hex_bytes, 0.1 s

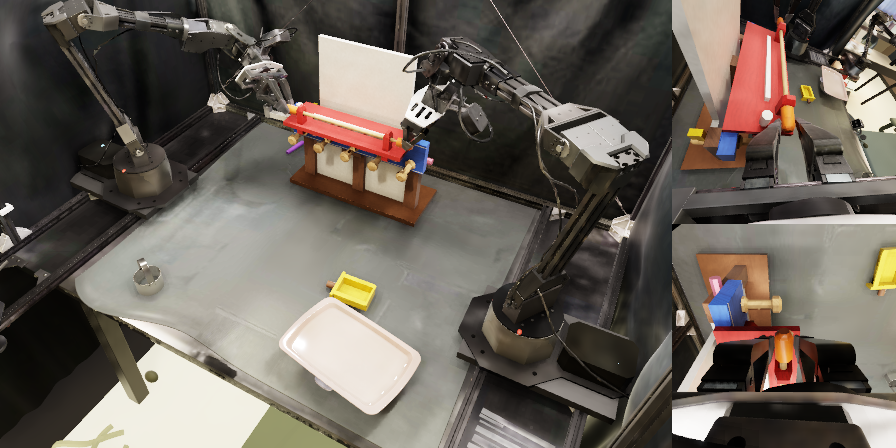R 148 602 899, -22 97 13, -49 1 -87, 18. L -105 609 1041, 65 47 -59, -45 -39 -80, 18. Camera 855, 0 68 74, 100 0 0

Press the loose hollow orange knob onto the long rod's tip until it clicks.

7FA7FE807800800800FFF800800800800800800FFF
